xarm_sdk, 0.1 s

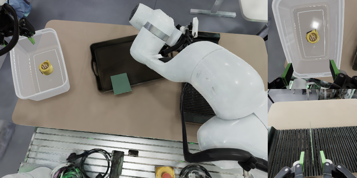R 617 -228 100, -5 -83 -56, -100 5 3, 34. L 503 468 218, 0 0 -100, 45 -89 0, 83. Camera 149 2 762, 37 4 -93, 11 -99 0
right.set_servo_cartesian([617.3, -228.0, 99.9, 177.3, -55.9, -90.3])
right.set_gripper_position(346)
left.set_servo_cartesian([503.4, 467.7, 217.9, -179.8, -0.1, 26.6])
left.set_gripper_position(840)

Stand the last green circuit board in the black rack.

right.set_servo_cartesian([617.3, -202.8, 124.0, 174.7, -53.4, -86.5])
right.set_gripper_position(349)
left.set_servo_cartesian([503.4, 467.6, 217.9, -179.8, -0.1, 26.6])
left.set_gripper_position(845)
